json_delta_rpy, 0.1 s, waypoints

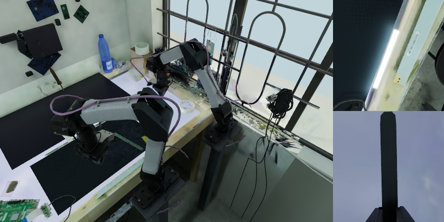R 422 -206 18, 0 0 -100, 22 -98 0, 9. L 189 351 157, -1 0 -100, -94 -34 1, 39. Camera -330 493 856, 52 -51 -69, -70 -72 0

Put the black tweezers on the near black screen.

{"right": {"position": {"x": 0.0, "y": 0.0, "z": 40.0}, "rotation": {"roll": 0.2, "pitch": 0.0, "yaw": 0.1}, "grip": 0.01}, "left": {"position": {"x": -0.4, "y": -0.5, "z": -0.2}, "rotation": {"roll": -0.2, "pitch": 0.1, "yaw": -0.3}}}
